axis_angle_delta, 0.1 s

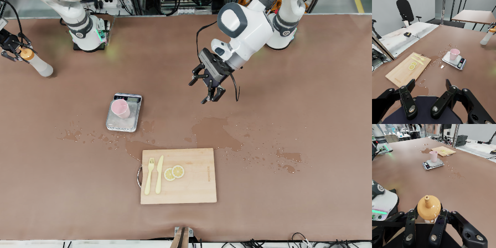R 213 -721 156, 31 63 -71, 88 -47 -2, 52. L 465 59 256, 37 -63 -68, -86 -51 0, 85. Camera 864 34 1036, -33 -2 -94, 0 100 -2

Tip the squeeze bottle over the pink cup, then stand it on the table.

right position: 3.8 5.5 5.0; rotation: 0.01 -0.27 0.96 4.8; gripper: 1.2
left position: 0.0 0.0 0.0
